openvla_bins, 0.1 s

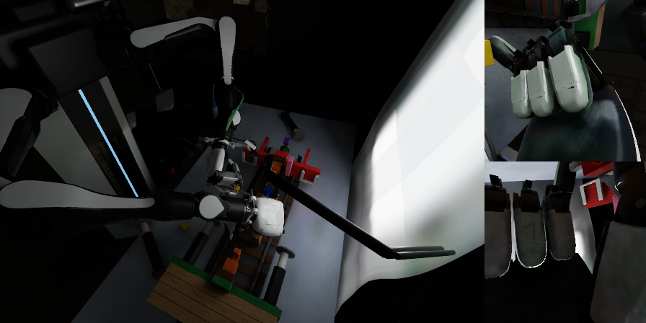R 53 157 685, 7 -22 97, -97 -25 2, 42, tips 39 101 69, 40 34 75, 23 74 8, 39 72 -5, 53 72 -17. L -19 91 747, 19 78 60, -44 61 -66, 18, tips 29 -95 71, 31 -50 72, 20 -74 9, 32 -73 -5, 47 -73 -20. Camera 679, 0 -68 -73

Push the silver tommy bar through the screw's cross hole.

128 128 128 128 128 128 0 128 128 128 128 128 128 128 128 128 128 128 128 128 128 128 129 128 128 118 124 133 0 128 128 128 128 128 128 128 128 128 128 128 128 128 128 128
